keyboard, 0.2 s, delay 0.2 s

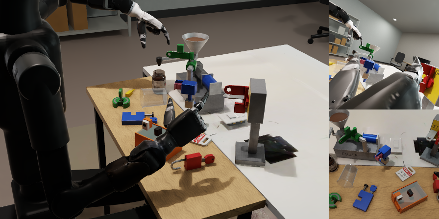R 67 546 1067, 15 -32 94, 90 -35 -27, 97, tips 18 62 173, 19 170 183, 6 91 124, -9 97 116, -31 110 118. L -32 563 1547, 14 90 -40, 94 0 33, 84, tips -15 74 164, -14 172 168, -3 111 116, 11 112 111, 34 113 109. Camera 768, 0 48 88, 100 0 0

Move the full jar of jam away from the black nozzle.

L> a7 f16 w14 k3 q4 l1 x2
